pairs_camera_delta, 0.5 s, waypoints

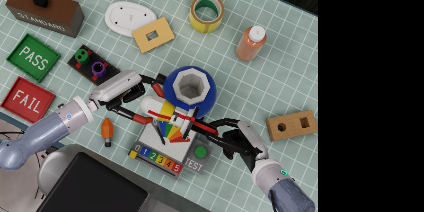R 107 51 823, -90 -43 9, 31 -46 83, 25, tips -13 73 144, -28 112 142, -27 76 81, -46 83 80, -63 89 75. L -10 1 832, 90 43 -6, 43 -89 18, 46, tips 13 61 145, 28 123 143, 26 80 79, 43 81 74, 61 89 69. Camera 1109, 0 -22 -98

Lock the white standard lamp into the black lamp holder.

R: position x=-2 y=+1 z=+0 rotation rx=-0.3 ry=-0.3 rz=-0.2 grip=-25 thumb thumb_x=+0 thumb_y=-1 thumb_z=+0 index index_x=+0 index_y=-1 index_z=+0 | L: position x=+1 y=+0 z=-2 rotation rx=+0.3 ry=+0.1 rz=+0.4 grip=+24 thumb thumb_x=+0 thumb_y=-9 thumb_z=+1 index index_x=+0 index_y=+7 index_z=+1
